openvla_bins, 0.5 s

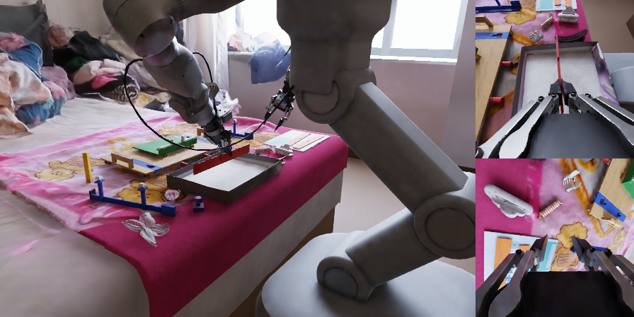R 128 -128 1489, -41 81 41, -86 -50 13, 50. L -27 -15 1220, 34 58 74, 84 17 -51, 4. Camera 466, 0 -94 -33

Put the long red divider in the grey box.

159 121 156 118 147 112 128 129 129 126 128 128 129 0
